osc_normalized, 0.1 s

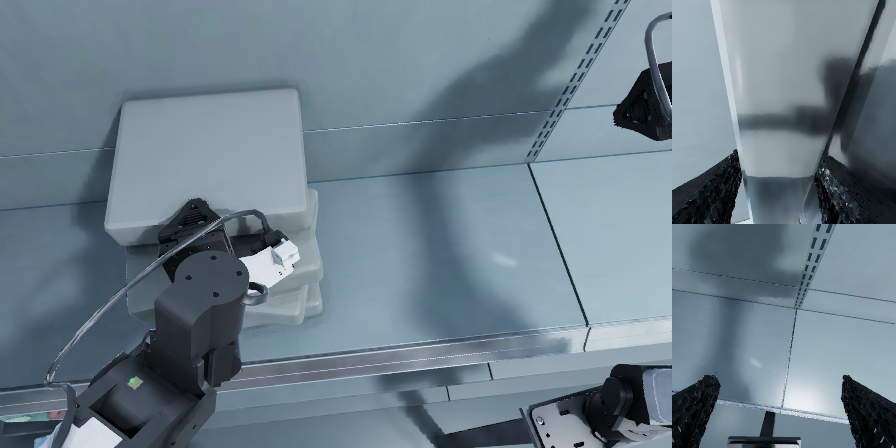R 279 -358 313, 48 1 -88, 0 -100 -1, 94. L 321 156 206, 95 2 -31, -31 -1 -95, 55. Camera 43 60 677, 45 -11 -89, -24 -97 0

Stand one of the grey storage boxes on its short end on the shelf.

[0.000, 0.000, 0.000, 0.000, 0.000, 0.000, -1.00, -0.034, 0.005, 0.087, 0.000, 0.000, 0.000, 0.56]
